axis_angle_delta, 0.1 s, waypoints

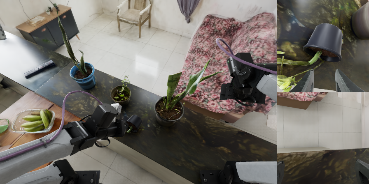R 288 -398 201, 23 -53 -82, -42 -81 41, 89. L 204 106 103, 44 -46 -77, -15 -88 44, 26. Camera -42 41 692, 59 0 -80, -1 -100 0

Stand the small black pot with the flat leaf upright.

right position: 0.0 0.0 -0.1; rotation: 0.66 -0.73 -0.17 0.2; gripper: 9.0
left position: -0.9 -1.6 0.8; rotation: -0.81 -0.56 0.18 7.0
